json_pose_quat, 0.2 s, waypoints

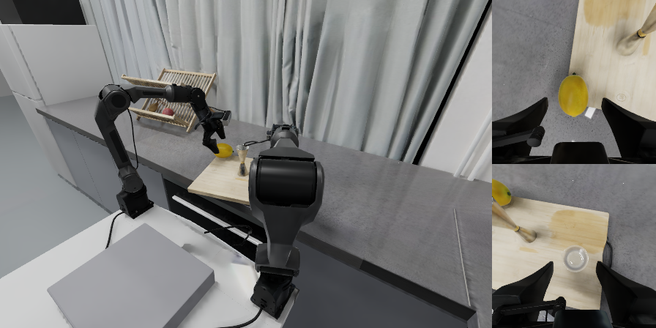R 263 -156 91, 50 25 -83, 45 -89 -1, 75. L 325 151 87, 30 -21 -93, -90 -39 -20, 94. Camera -317 -421 499, 71 48 -51, 56 -83 0
{"right": {"position": [0.263, -0.156, 0.091], "rotation": [0.070, -0.932, -0.218, -0.282], "gripper": 0.075}, "left": {"position": [0.325, 0.151, 0.087], "rotation": [0.004, 0.813, -0.552, 0.186], "gripper": 0.094}}

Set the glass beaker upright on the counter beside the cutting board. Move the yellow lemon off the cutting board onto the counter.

{"right": {"position": [0.276, -0.150, 0.066], "rotation": [0.070, -0.931, -0.219, -0.284]}, "left": {"position": [0.335, 0.149, 0.057], "rotation": [-0.004, 0.821, -0.540, 0.184], "gripper": 0.092}}
